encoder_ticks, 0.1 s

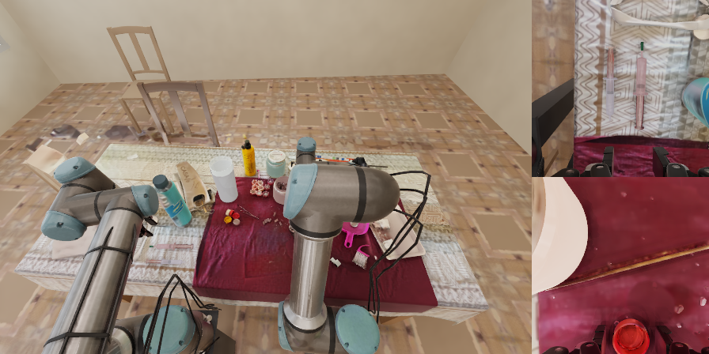R joints 85 -63 104 -131 -90 -90, 596 -170 12, 0 0 -100, -100 9 0, 48. L joints 101 -114 122 -95 -102 101, 284 385 231, 0 -21 -98, 100 0 0, 38. Camera -78 -31 929, 64 3 -77, 1 -100 -3
3015,1330,3236,553,1025,1025,48,3194,751,3431,965,891,3198,38

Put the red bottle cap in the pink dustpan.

3015,1330,3233,559,1024,1029,7,3194,751,3431,965,891,3198,38
